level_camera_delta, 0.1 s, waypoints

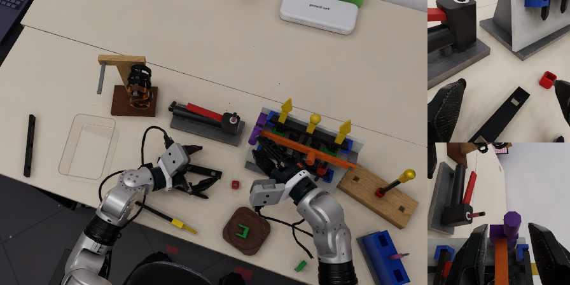R 88 738 271, -62 18 76, 13 -93 33, 38. L -19 873 279, 86 34 38, 44 -14 -89, 82. Camera 922, 0 93 36, 100 0 0

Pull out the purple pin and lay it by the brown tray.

R497496509500501501501
